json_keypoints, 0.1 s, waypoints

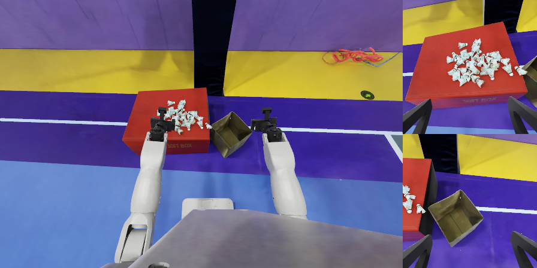R 601 -297 602, 80 -9 -60, -1 -99 13, 89. L 608 285 594, 80 7 -60, -3 -99 -15, 89. Base. Camera 161 59 1302, 45 0 -90, 0 -100 0
{"right": {"points": [505.3, -286.3, 673.3, 601.4, -242.7, 594.2, 600.5, -350.9, 608.9]}, "left": {"points": [512.2, 276.4, 666.2, 606.2, 230.7, 585.8, 609.7, 338.5, 602.7]}, "base": [0.0, 0.0, 0.000]}

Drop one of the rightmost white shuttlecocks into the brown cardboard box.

{"right": {"points": [505.3, -288.3, 673.3, 601.4, -244.7, 594.2, 600.5, -352.9, 608.9]}, "base": [5.1, 1.7, 0.000]}
